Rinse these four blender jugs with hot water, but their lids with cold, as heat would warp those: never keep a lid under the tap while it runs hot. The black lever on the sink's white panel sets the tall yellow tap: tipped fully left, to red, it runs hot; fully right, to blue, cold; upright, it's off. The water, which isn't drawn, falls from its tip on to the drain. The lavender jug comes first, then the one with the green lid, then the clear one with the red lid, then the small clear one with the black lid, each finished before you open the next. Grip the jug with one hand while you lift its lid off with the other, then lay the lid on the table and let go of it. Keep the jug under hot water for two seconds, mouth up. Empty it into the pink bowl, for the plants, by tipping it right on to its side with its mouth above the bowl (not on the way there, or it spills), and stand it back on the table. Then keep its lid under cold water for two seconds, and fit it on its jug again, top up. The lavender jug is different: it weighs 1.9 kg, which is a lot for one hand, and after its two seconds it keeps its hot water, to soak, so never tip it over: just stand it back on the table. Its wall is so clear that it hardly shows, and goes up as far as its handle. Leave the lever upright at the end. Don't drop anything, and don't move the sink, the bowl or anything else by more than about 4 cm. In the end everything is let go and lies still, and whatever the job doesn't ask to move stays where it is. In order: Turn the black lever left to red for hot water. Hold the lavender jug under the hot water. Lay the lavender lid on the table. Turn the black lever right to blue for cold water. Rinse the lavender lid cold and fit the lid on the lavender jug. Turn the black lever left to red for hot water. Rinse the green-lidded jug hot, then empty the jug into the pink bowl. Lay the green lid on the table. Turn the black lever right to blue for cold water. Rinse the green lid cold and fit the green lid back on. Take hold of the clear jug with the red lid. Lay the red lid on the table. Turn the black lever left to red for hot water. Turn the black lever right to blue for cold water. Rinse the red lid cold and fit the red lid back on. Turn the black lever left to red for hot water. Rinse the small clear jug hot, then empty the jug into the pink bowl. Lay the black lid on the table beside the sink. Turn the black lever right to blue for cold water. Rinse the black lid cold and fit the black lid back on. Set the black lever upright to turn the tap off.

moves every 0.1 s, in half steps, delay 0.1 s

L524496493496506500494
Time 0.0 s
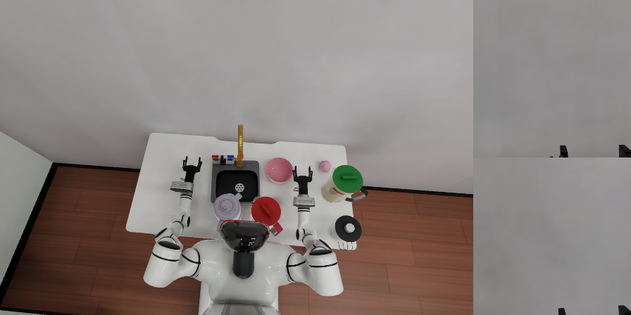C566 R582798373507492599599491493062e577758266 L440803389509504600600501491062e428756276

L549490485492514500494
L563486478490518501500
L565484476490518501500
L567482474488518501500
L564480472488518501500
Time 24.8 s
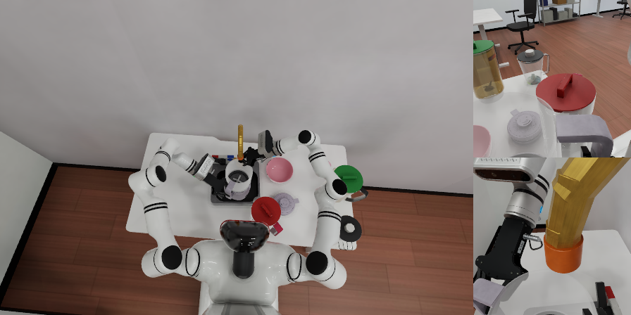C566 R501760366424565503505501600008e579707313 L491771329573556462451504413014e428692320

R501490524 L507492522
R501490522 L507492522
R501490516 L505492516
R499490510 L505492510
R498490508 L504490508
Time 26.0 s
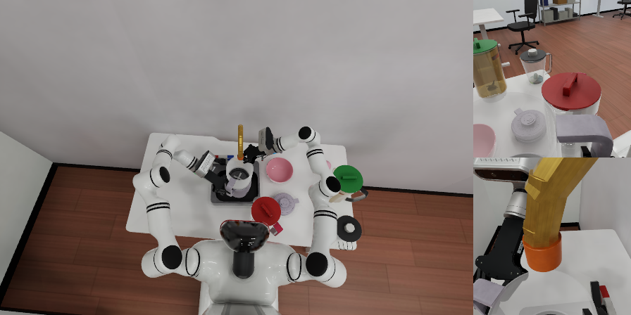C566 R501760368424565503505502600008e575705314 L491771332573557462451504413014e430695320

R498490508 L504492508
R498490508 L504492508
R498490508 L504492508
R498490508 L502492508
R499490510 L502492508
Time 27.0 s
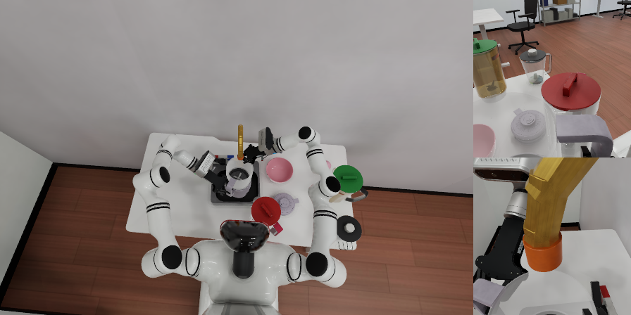C566 R501760368424565503505502600008e574705314 L491771332573556462451504413014e430695320

R499490510 L503492510
R499488510 L503492510
R499488510 L505492510
R498490508 L504492508
R498490508 L504492508
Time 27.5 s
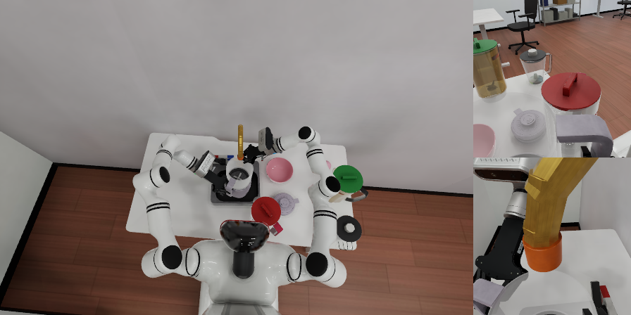C566 R501760368424565503505502600008e574705314 L491771331573556461451504413014e430695320

R499488510 L505492510
R501490510 L505492510
R501490510 L505492510
R498490508 L502492508
R498490508 L502492508
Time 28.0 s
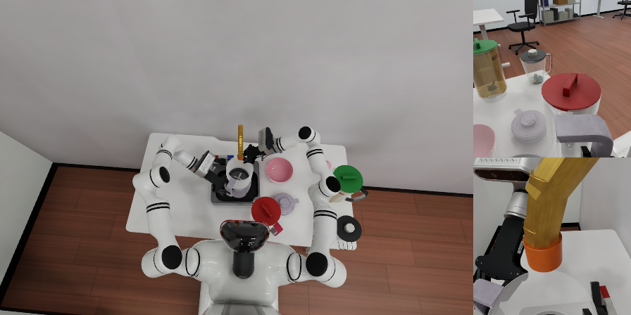C566 R501760368424565503505502600008e577706313 L491771332573556462451504413014e428693320

R495494480502500500493 L497494480500500500490
R489498453500500498493 L491498452
R484496435504496498493 L488494435500498498490
R482492435506494500493 L486492435500496498490
R481492441504494502493 L488490439500492498490
R479494441504494502493 L488494439500492500490
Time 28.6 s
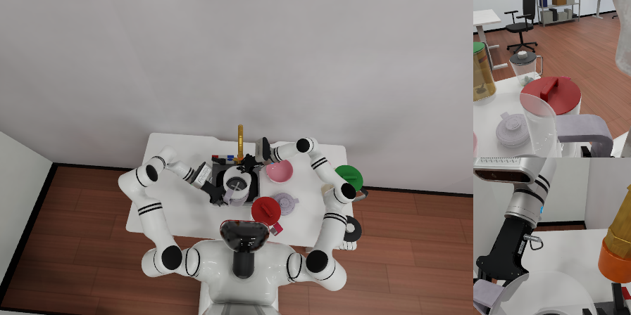C566 R497759351425566500502502600008e589709308 L488771314574556463453504412014e420682315

R477496441504492500492 L490496438502490500490
R475498441502490500492 L490498438502488500490
R475502441502490502492 L490500436500488500490
R474504439502490502492 L490502436500488498490
R477508441502490502492 L494506438500486498490
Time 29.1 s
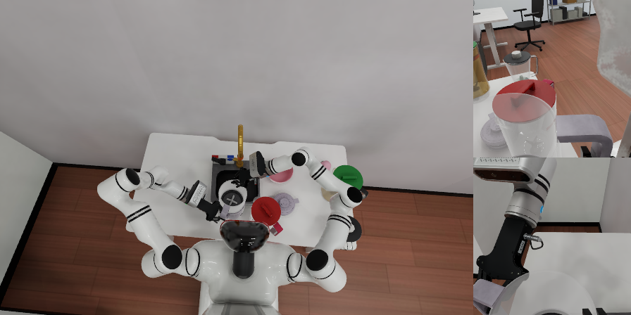C566 R491760336425566495495502600008e593710306 L485772299577556469460505409014e411676308

R479512441502490500492 L496510438498486500490
R481522443502490500492 L499520440498486500490
R481528445502488502493 L499530444498486500490
R486540463500492502493 L498540462498490500490
R491546480 L499548480498494500490
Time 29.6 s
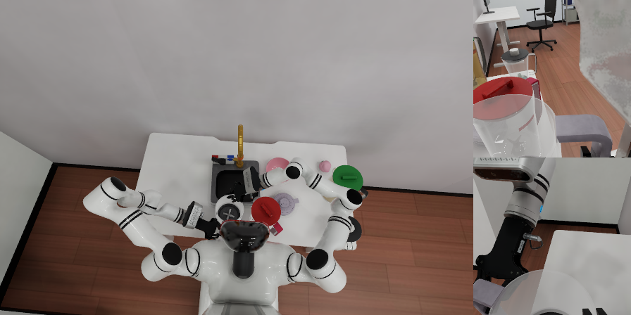C566 R487767322426566488485502599008e594714304 L484778284580556477469504405014e403681303

R496546496 L500550496
R498542502 L500548502
R498534504 L498538506
R496526504 L498530506
R496512504 L498516504
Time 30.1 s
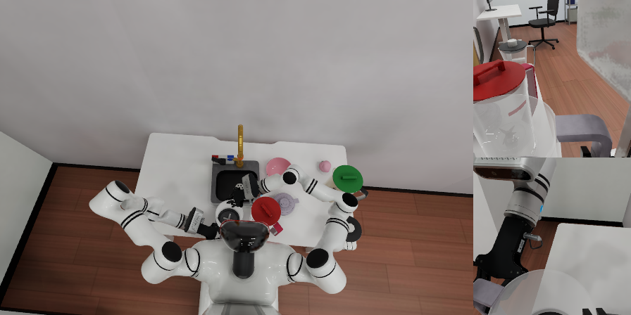C566 R487776321426566488485501599008e593720303 L485787283580555477470504405014e401690304

R498504504 L498510506
R500504504502500500527 L496510506502500502519
R502504504502500500527 L496510506502500504519
R502504502500500500521 L494510508502498504515
R502504498500500498505 L495508514
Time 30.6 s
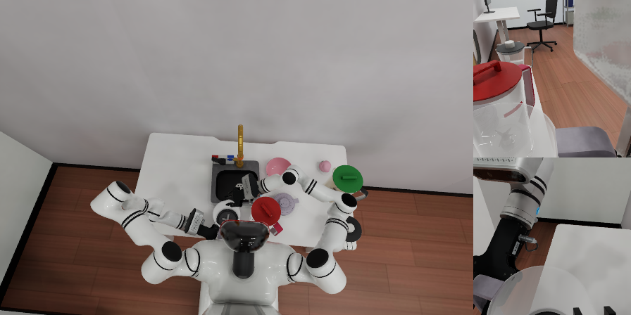C566 R487777322425566489485500599032e593720302 L485787282580555476469504405031e401692304

R500502496 L495510516
R500502496 L497508514
L495508512
R518486501 L495508512
R534470504 L495508512
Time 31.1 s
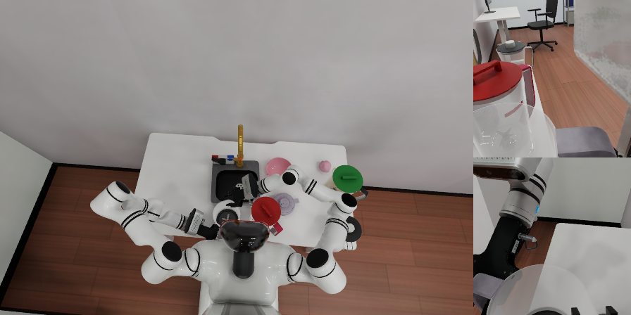C566 R488776322426566488485501599032e594719302 L485787282580555476469504405031e401692304

R547458509 L497508512
R551454511 L495510512
R557466517502500498529 L495510512
R562478524504500494529 L495508512
R566490530503502490519 L495510510
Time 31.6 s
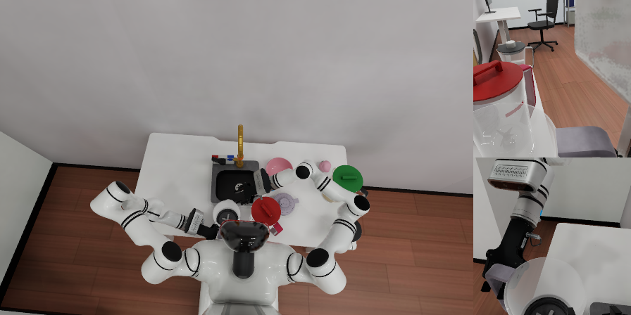C566 R501768325427568489484500599057e601713299 L485787282580554476469504405031e401692304

R566494530505502488500 L495510510
R566500530505502486500 L495510510
R564502532505502486500 L495510510
R564506532507502486500 L495510510
R564510530507502486500 L495508512
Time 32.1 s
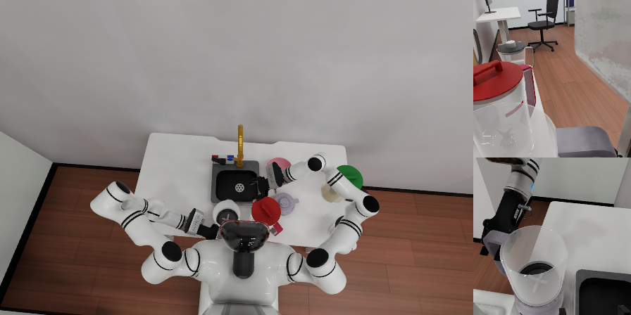C566 R519768333437577493485496599061e605707298 L485787282580554476469504405031e401692304

R564516526505502486500 L495508512
R564518526505502486500 L497510510
R566522524505500486500 L497510510
R565526522505500484500 L495510510
R563536514503500484500 L495508512
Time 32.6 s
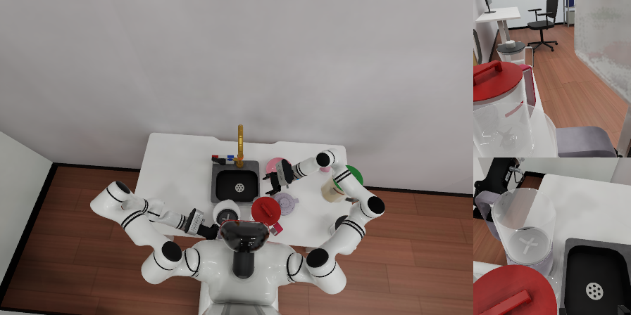C566 R534773339446584497485494599061e607704296 L485787282580554476469504405031e401692304

R559542509501500486500 L495508512
R558548503499500486500 L495510512
R556548501499498486500 L495510512
R550550495499498486500 L495508512
R548554493499498488500 L495508510
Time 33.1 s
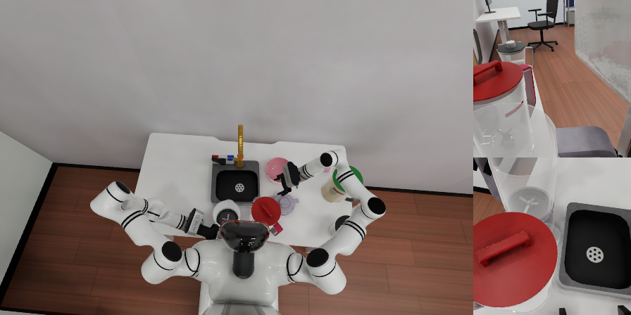C566 R548784340457590497483495598061e607705295 L485787282580554476469504405031e401692304

R548556491499498488500 L495510510
R547556489499498488500 L495510510
R543554487499496488500 L497508512
R543554487499498488500 L497508512
R526534493500500492500 L495508512
